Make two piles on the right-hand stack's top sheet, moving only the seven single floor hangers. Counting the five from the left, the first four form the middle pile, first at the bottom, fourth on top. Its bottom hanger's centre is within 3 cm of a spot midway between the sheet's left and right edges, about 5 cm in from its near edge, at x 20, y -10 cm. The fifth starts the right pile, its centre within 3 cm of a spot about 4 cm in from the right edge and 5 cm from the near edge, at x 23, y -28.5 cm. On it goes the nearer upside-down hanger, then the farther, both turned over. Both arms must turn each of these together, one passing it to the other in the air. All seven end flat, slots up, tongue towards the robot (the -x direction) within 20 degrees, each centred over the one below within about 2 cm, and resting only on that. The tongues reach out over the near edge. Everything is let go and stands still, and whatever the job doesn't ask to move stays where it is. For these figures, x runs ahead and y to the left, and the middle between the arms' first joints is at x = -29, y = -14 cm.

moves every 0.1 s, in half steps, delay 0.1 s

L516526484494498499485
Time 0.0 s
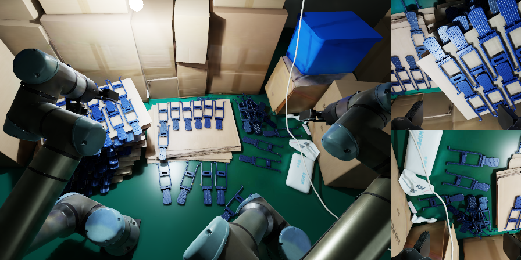C555 R608646367501588547400496509088 L420641385505586550400501508088

L533552471488494500485
L556590447479490500486
L567606439477488500500
L575618430475486499500
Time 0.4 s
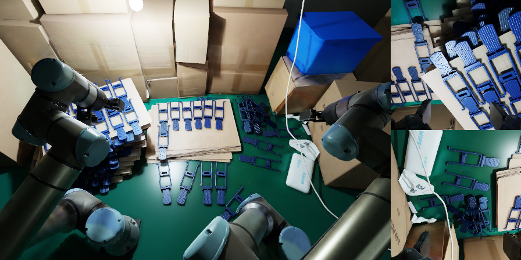C555 R608646367501588547400496509088 L427652379504590543400502504073

L574616432475486499500
L575616430473486498500
L575618430473488498500
L575618430473488498500
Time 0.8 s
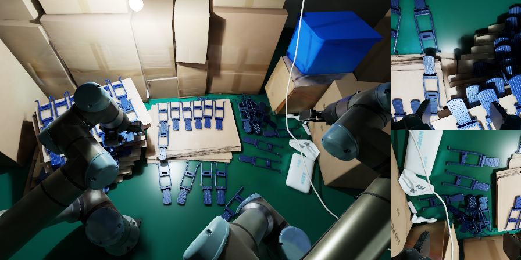C555 R608646367501588547400496509088 L440673366501596528400502495073

L575618430475488499500
L574620432473486498500
L574622432473486498500
L564628440475488499500
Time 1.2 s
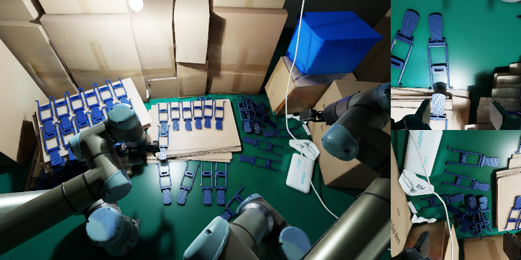C555 R608646367501588547400496509088 L453694354500599512401502487073

L561632445478490501500
L551640455487494502500
L545642461496496500500
L531622474
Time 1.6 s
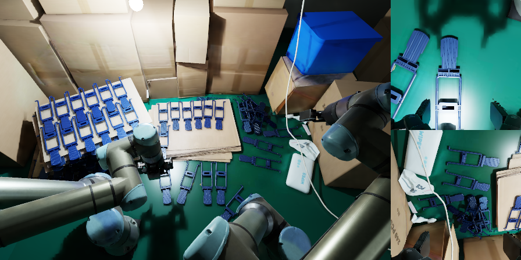C555 R608646367501588547400496509088 L464719344500600500402500481073

L522598482
L510552494
L504522498
hold
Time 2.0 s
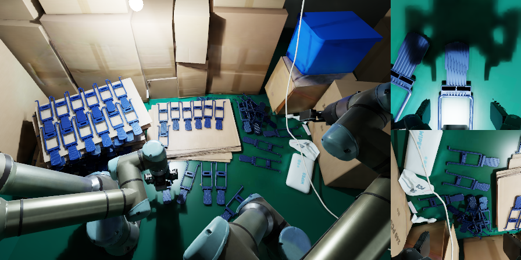C555 R608646367501588547400496509088 L468734341500600500402500480073

hold
hold
hold
L502524513500502500500
L504548525
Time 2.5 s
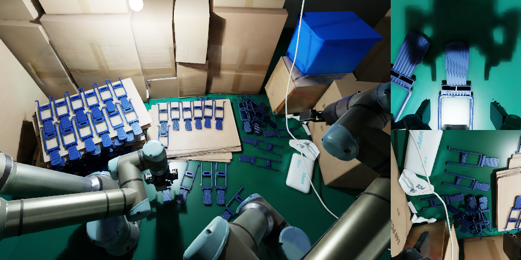C555 R608646367501588547400496509088 L468734342500600500402500481073

L500564523
L499556511
L497536501
L497522501
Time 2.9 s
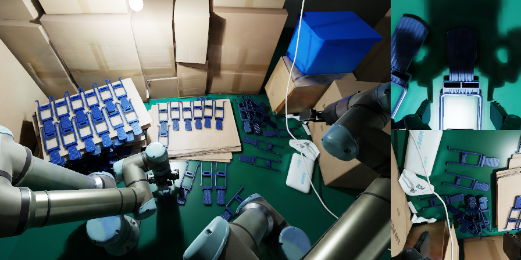C555 R608646367501588547400496509088 L468744345500600500402500481073

L498506499500502500464
L498504499499502502464
L498500499500502500464
L498498499500500500481
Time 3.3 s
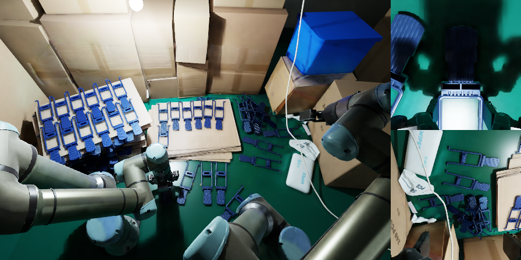C555 R608646367501588547400496509088 L468745345500600500402500482056

L497480489500500500481
L495470481499500502481
L496456467
L497458461
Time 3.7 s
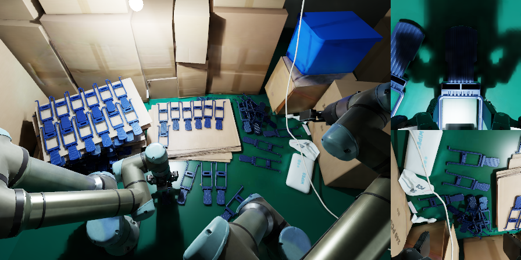C555 R608646367501588547400496509088 L468741343499600500402499482055

L505426480
L511396501
L542408556501504498490
L564448590501508498490
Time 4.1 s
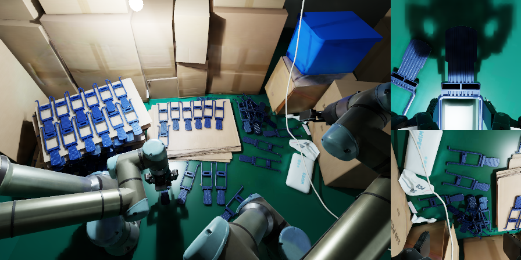C555 R608646367501588547400496509088 L469727341500600500402500482055

L584492619500512500490
L587502621502512501490
L587510621502512501490
L586510623502512501490
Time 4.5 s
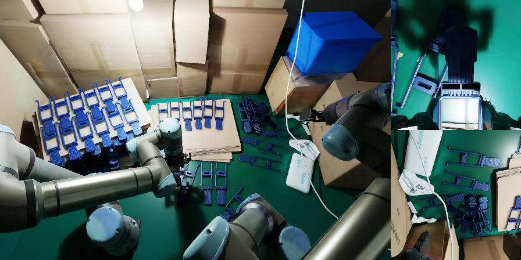C555 R608646367501588547400496509088 L483724361500600501401500489055

L586510623500512500490
L586510623502512501490
L584510622502512501490
L581514620502512501490
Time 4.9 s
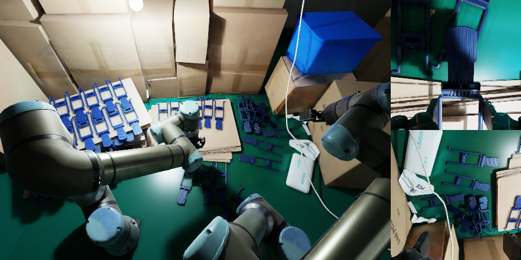C555 R608646367501588547400496509088 L499725383500600502400500497055

L554524602500508500490
L530532584
L506522545
L505510519
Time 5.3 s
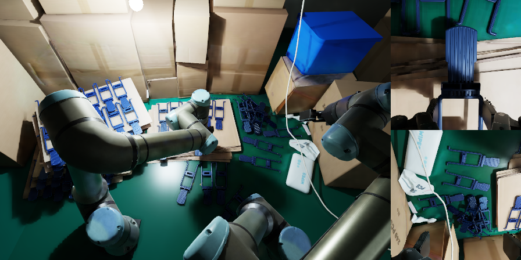C555 R608646367501588547400496509088 L509729400500600503400500501055

hold
hold
L501516498
L501532498
L499538497
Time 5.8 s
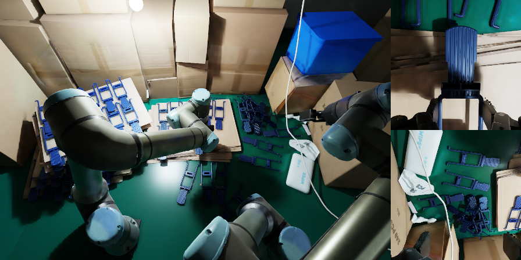C555 R608646367501588547400496509088 L509731402500600503400500501055

L499528497
L499514497500500500518
L501508498500500500518
L498504499500500500518
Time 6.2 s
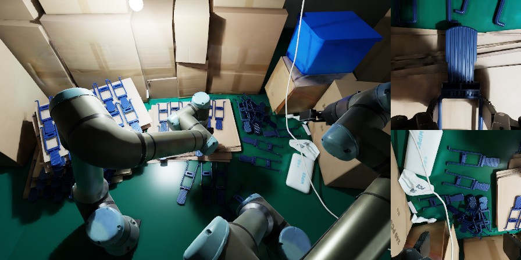C555 R608646367501588547400496509088 L509735402500600503400500501059

L500502500500500500509
L497472494
L496444486
L484442440499508502500
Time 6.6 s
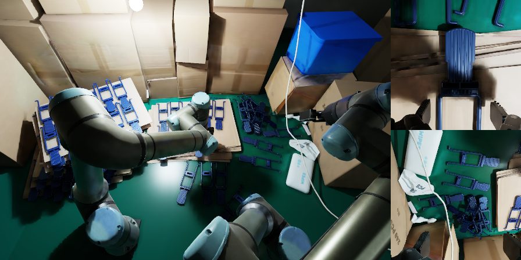C555 R608646367501588547400496509088 L508733401500600503400500501073

L475464398497516501500
L463490364497520501500
L464498362498520499500
L464508362498520499500
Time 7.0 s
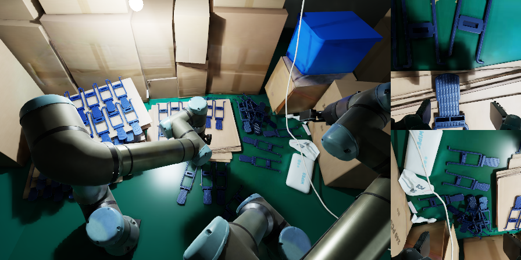C555 R608646367501588547400496509088 L504727383500600501400499510073

L464512362498520499500
L465520365498518499500
L465526365500516500500
L471524389500512500500
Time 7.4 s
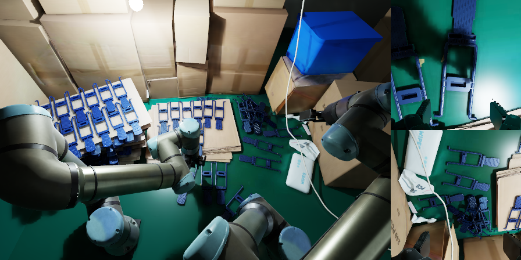C555 R608646367501588547400496509088 L497730358500600500402500522073

L476520413500510500500
L488510456
L495506481
hold
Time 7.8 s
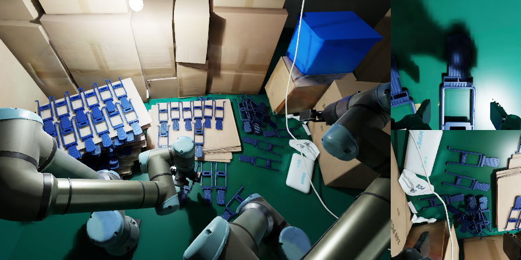C555 R608646367501588547400496509088 L493733345500600500404500527073

hold
L500528500
L500558500
L497570501
L497560501
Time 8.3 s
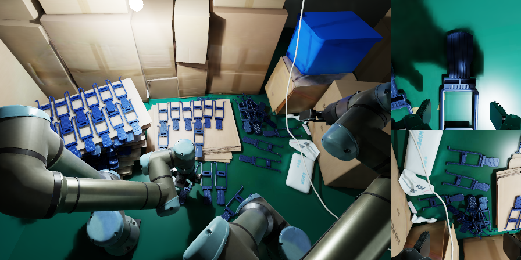C555 R608646367501588547400496509088 L494739345500600501404500527073

L498536499
L498522499
L500504500499500502464
L500502500499500502464
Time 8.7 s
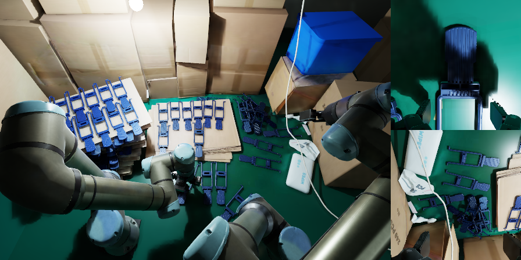C555 R608646367501588547400496509088 L494745345500600500404500527072

L500498500500500500465
L500498500500500500481
L498468499500500500481
L500438500500500500481
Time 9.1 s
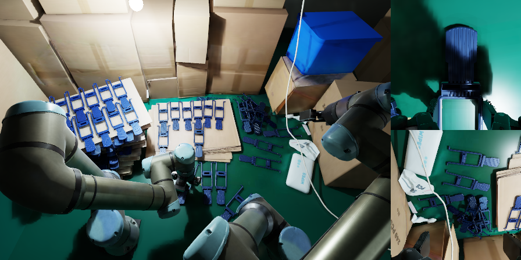C555 R608646367501588547400496509088 L493745345499600500404499527055

L505392507
L505372515
L518394561501492498490
L528434599503484499490
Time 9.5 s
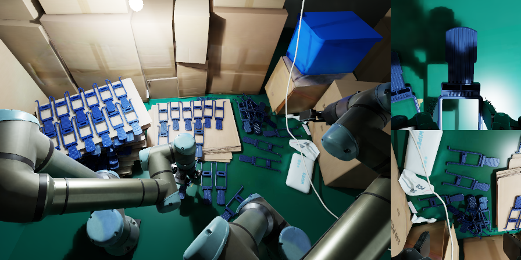C555 R608646367501588547400496509088 L494727346500600500404500527055

L538482635503478499490
L539498637503478499490
L541510641503478499490
L541510641503478499490
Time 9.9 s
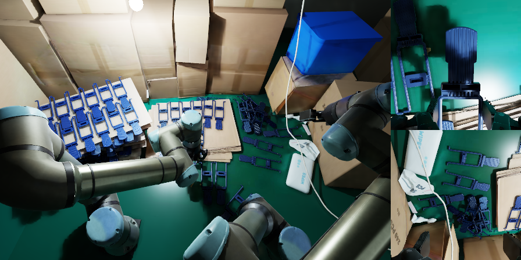C555 R608646367501588547400496509087 L501722369500600502401500514055

L541512638504480500490
L536516638504480500490
L526522612502488501490
L515528587
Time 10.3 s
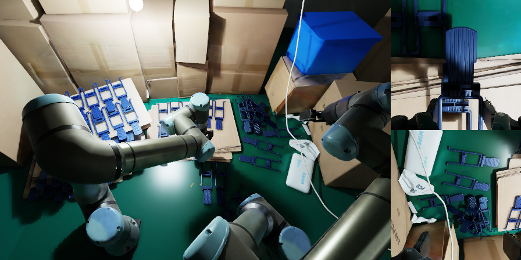C555 R608646367501588547400496509087 L508724393500600504400500502055

L506520542
L503510518
hold
hold
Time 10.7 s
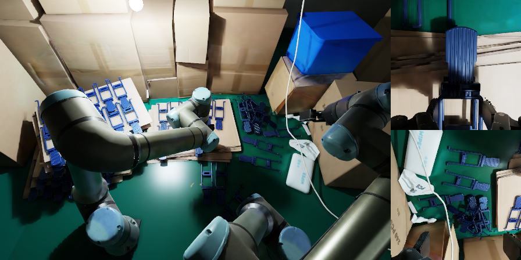C555 R608646367501588547400496509087 L509728401500600504400500501055

L500516500
L500530500
L500536500
L500526500
L500514500500500500516
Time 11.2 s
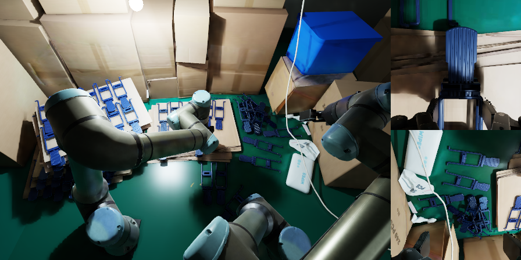C555 R608646367501588547400496509087 L509732402500600504400500501055

L498508499500500500516
L498502499500500500516
L498500499500500500508
L500470493500500500478
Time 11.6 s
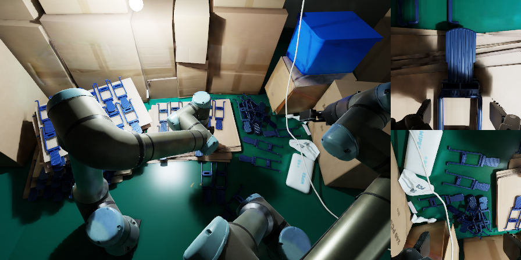C555 R608646367501588547400496509087 L509733402500600504400500501071

L501440487500500500479
L512440438500500500480
L522464393498500499500
L526492354
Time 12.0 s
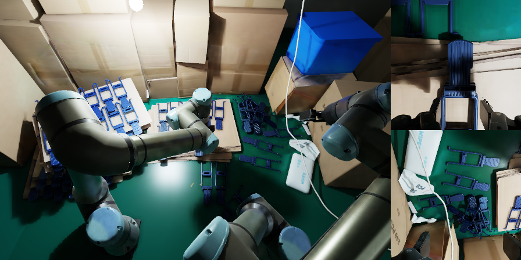C555 R608646367501588547400496509087 L510725395500600503400500501050

L525498355497498498500
L525510355
L525518355497498501500
L524530357
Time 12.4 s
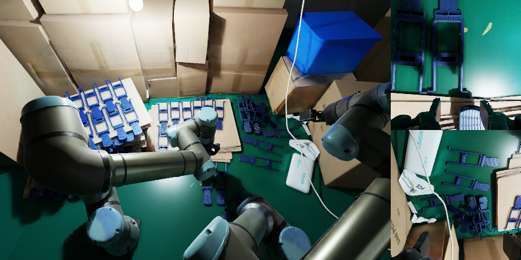C555 R608646367501588547400496509087 L514726369500600502400500500050

L524536362497500501500
L519532386
L516526408
L509512452
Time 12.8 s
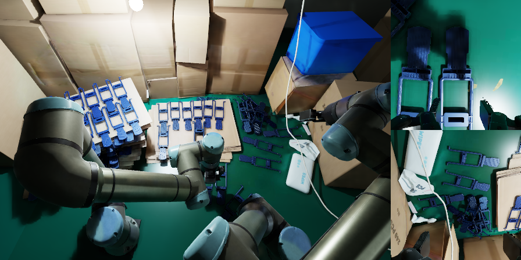C555 R608646367501588547400496509087 L518732346499600500400499500050

L505506480
hold
hold
L500512472
L499526442
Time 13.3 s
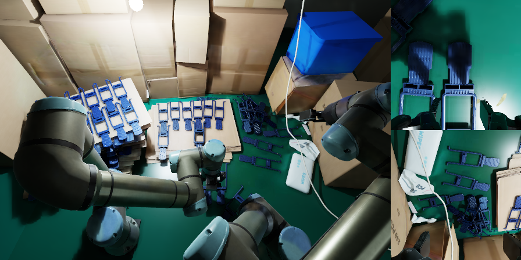C555 R608646367501588547400496509087 L519733342499600500400499500050

L498538416
L498538416
L498542443
L500544472
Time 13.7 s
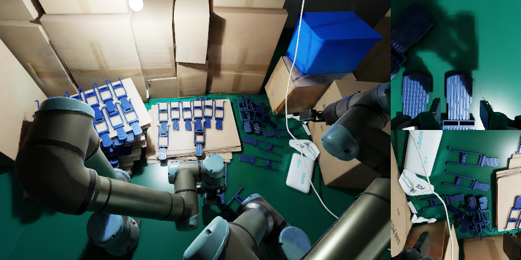C555 R608646367501588547400496509087 L519739329500600500400500500050

L499534497
L499520497
L498506499500500500467
L498502499500500500467
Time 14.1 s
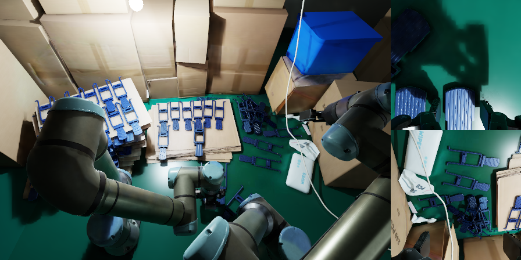C555 R608646367501588547400496509087 L519744327500600500400500500050

R474524492496500500485 L500500500500500500469
R449548485488500500485 L500498500500500500482
R413582475481500501485 L500468500500500500482
R398596469477500500500 L500436500500500500482
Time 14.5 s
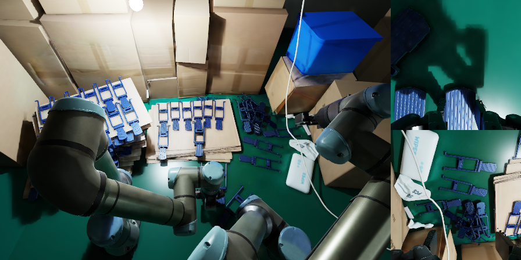C555 R602652366501590544400496509073 L518744327499600500400499500036

R385608467477498500500 L502390504
R386606465477498500500 L499372509
R385606467477498500500 L491388552
R384606466475500499500 L481422593503500499490
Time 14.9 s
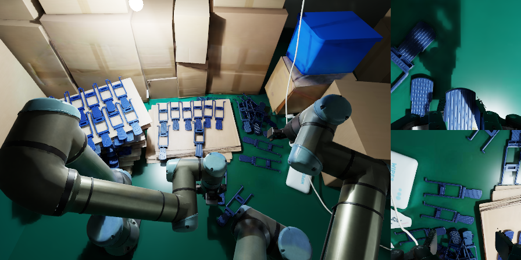C555 R582670360500595530400497509072 L518726328499600500400499500036

R384608466475500499500 L474470630
R386608465475500499500 L473492639505502499490
R388610466475500499500 L470510644
R390612467475500499500 L470510644504502500490
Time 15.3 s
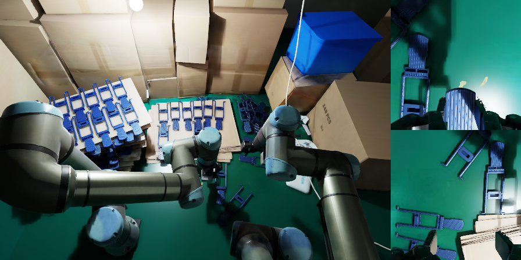C555 R562690354500599515400499509072 L514720350500600502400500500036

R399620467477500500500 L474512642504500500490
R408628468478498501500 L475514640
R425638473488500500500 L486522614
R435642477 L495528589
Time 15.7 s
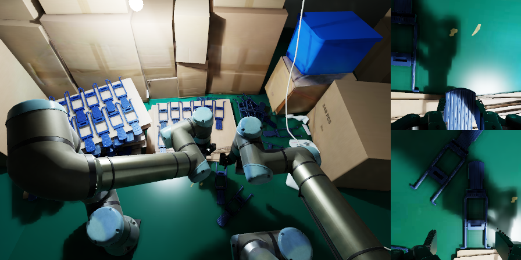C555 R544711348500600501400500509072 L509722375500600505400500501036

R459624483 L503522543
R473602487 L502508520
R491556492
R494524494
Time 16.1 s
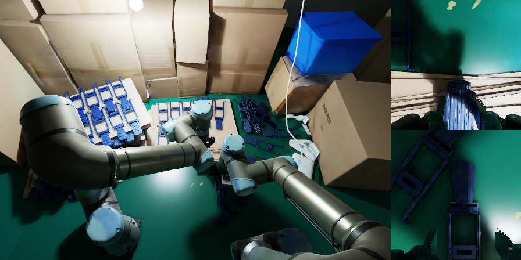C555 R536732345500600501400500509072 L509726383500600505400500501036

hold
hold
hold
hold
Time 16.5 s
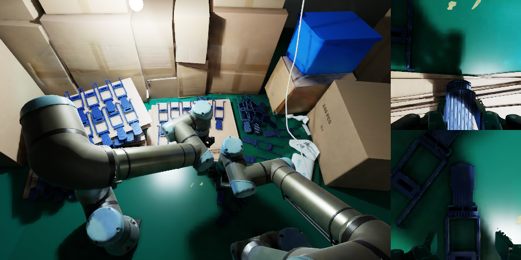C555 R536734345500600500400500509072 L509725383500600505400500501036

R501528498500498500500 L500516500
R502554497500496500500 L500530500
R503568495 L500536500
R502558497 L498528499
R502536497 L498516499502500501540
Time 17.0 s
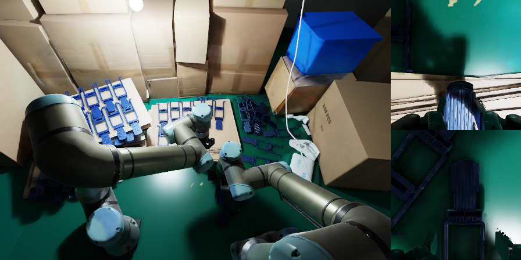C555 R536742345500600501400500507072 L509729383500600505400500501036

R502522497 L497510498502500501540
R501506498498500499464 L498504499502500501540
R501504498497500501464 L498502499500500500530
R501500498500500500465 L496468500500500500517
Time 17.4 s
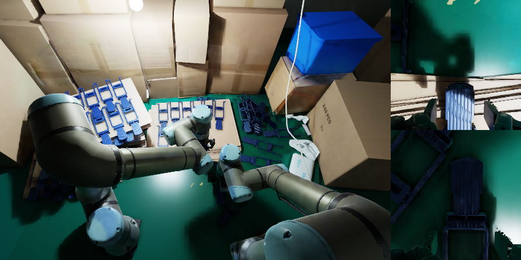C555 R536745344500600500400500507063 L509731383500600506400500501066

R500498500500500500481 L492436498500500500505
R500470500500500500481 L454408488499494490500
R500440500499500502481 L419410477498490480500
R499396502 L384416468495484472500
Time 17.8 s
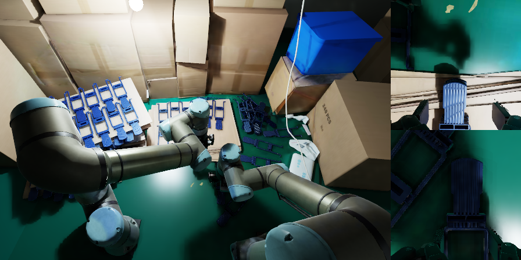C555 R536743344500600499400500507056 L505720382503600505400503499077

R499374502 L379422465495484472500
R486374529503498499490 L375426465495484472500
R471388555 L377426464495484472500
R449440593503496499490 L399440472495488476500
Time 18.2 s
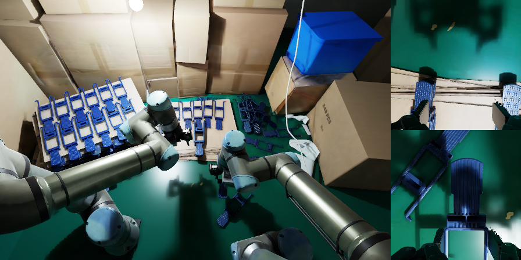C555 R535722347500600500400500507056 L483705376520598504403521489077

R439476610504496500490 L419454477497490482500
R431508624504496500490 L457478487498496492500
R433506625504496500490 L481490494
R433508625504496500490
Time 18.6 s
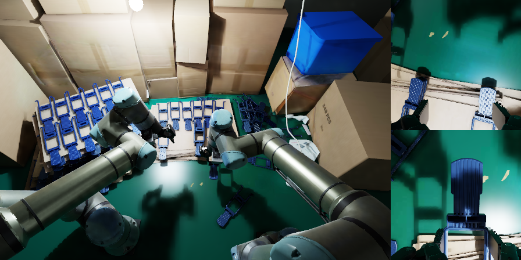C555 R524717366500600503400500504056 L470697372530595503406530483077

R434510623504496500490
R437512623505496499490
R439516622504496500490
R463522601
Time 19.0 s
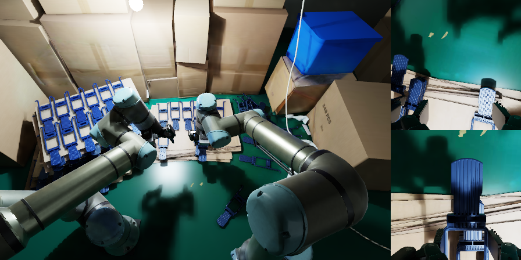C555 R512719389500600506400500502056 L470697372530595503406530483077

R484528581
R499520541
R500508521
hold
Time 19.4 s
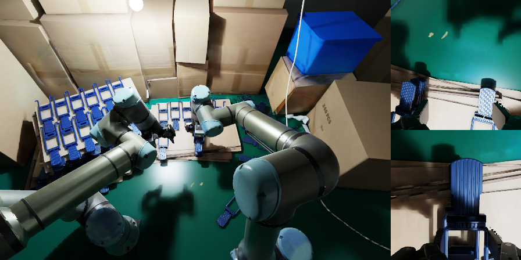C555 R509723401500600507400500501056 L470697372530595503406530483077

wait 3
R502516501
R502530501
R501536498
R501528498
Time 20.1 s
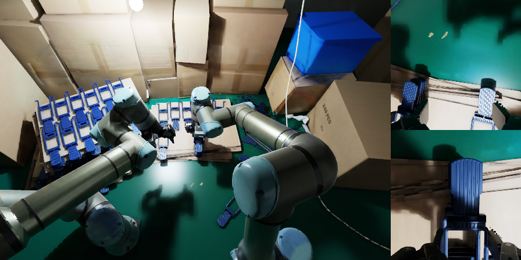C555 R509725402499600507400499501056 L470697372530595503406530483077

R501516498498500499517
R501508498498500499517
R501502498500500500517
R500500500501500498509
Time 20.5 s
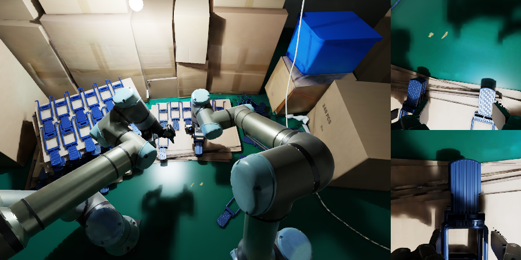C555 R509728402500600506400500501068 L470697372530595503406530483077

R503468490
R508436482500502500500
R530440432499518502500
R551468391499532502500
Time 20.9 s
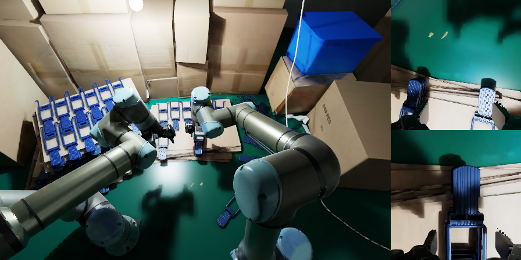C555 R510722399500600506400500502072 L470697372530595503406530483077

R566496356497540501500
R567496359497538501500
R565500358496538502500
R565502355496540502500
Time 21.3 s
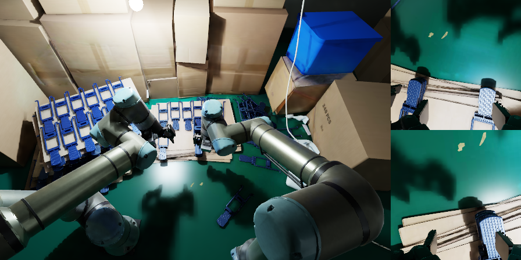C555 R521719375501600504403500525072 L470697372530595503406530483077

R565514355496538502500
R564522357497536501500
R564536359497532501500
R563542361497532501500
